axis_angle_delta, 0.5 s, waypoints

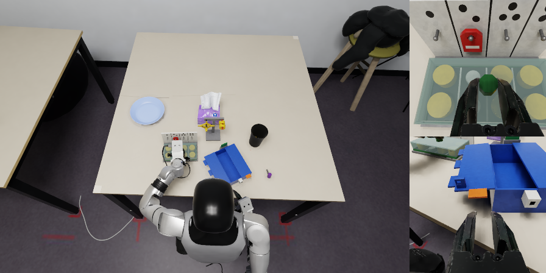R 170 -92 40, 87 42 -26, 43 -90 0, 17. L 376 157 47, 82 4 -58, 6 -100 0, 20. Camera -117 40 1077, 48 0 -87, 2 -100 1

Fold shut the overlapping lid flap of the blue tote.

right position: 2.5 0.9 -0.3; rotation: 0.98 0.13 0.12 0.4; gripper: 1.7
left position: -0.1 0.0 -0.1; rotation: -0.49 0.82 0.30 0.9; gripper: 3.6
